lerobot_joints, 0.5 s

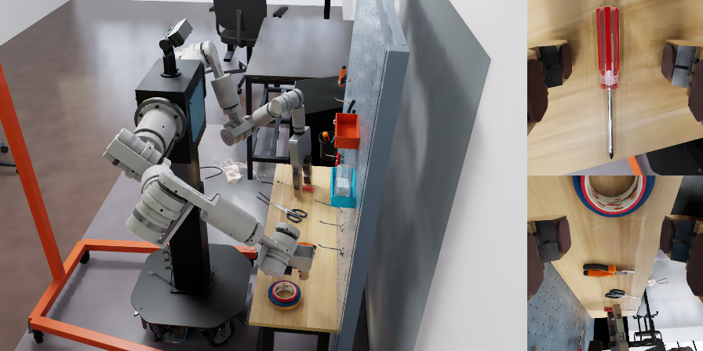R joints -130 -29 -88 94 -26 54 75, 444 -395 122, -2 52 -85, -99 8 8, 101. L joints -110 -100 128 -108 -4 124 -22, 484 243 16, 11 -5 -99, -35 -94 0, 102. Camera 490 -1623 1359, -8 82 -56, 99 10 0
{"right_j1.pos": -130.1, "right_j2.pos": -28.8, "right_j3.pos": -87.9, "right_j4.pos": 94.4, "right_j5.pos": -25.7, "right_j6.pos": 54.4, "right_j7.pos": 75.2, "right_grip.pos": 100, "left_j1.pos": -110.4, "left_j2.pos": -100.3, "left_j3.pos": 127.6, "left_j4.pos": -108.0, "left_j5.pos": -3.6, "left_j6.pos": 123.6, "left_j7.pos": -22.3, "left_grip.pos": 100}

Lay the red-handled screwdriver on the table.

{"right_j1.pos": -130.5, "right_j2.pos": -28.7, "right_j3.pos": -87.8, "right_j4.pos": 94.3, "right_j5.pos": -25.6, "right_j6.pos": 54.3, "right_j7.pos": 74.9, "right_grip.pos": 100, "left_j1.pos": -110.5, "left_j2.pos": -99.4, "left_j3.pos": 128.2, "left_j4.pos": -108.2, "left_j5.pos": -4.5, "left_j6.pos": 123.2, "left_j7.pos": -23.5, "left_grip.pos": 75}
